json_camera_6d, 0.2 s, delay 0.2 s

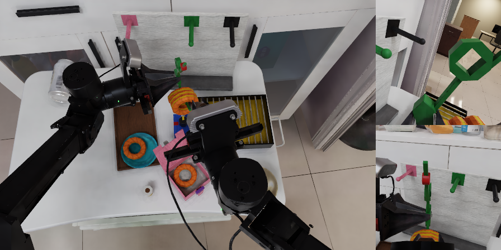R 20 -35 522, -31 -83 46, 95 -29 12, 16. L -30 -102 623, 95 -29 12, 29 69 -66, 18. Camera 761, 0 -38 -93
{"right": {"position": [0.020, -0.035, 0.522], "rotation": [-0.033, -0.476, -0.879, 0.951, -0.287, 0.119], "gripper": 0.016}, "left": {"position": [-0.030, -0.102, 0.623], "rotation": [-0.105, -0.667, -0.737, 0.292, 0.688, -0.664], "gripper": 0.018}}

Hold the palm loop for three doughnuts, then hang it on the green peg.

{"right": {"position": [0.020, -0.035, 0.523], "rotation": [-0.032, -0.474, -0.880, 0.951, -0.285, 0.118], "gripper": 0.000}, "left": {"position": [-0.030, -0.102, 0.623], "rotation": [-0.104, -0.669, -0.736, 0.293, 0.686, -0.666], "gripper": 0.000}}
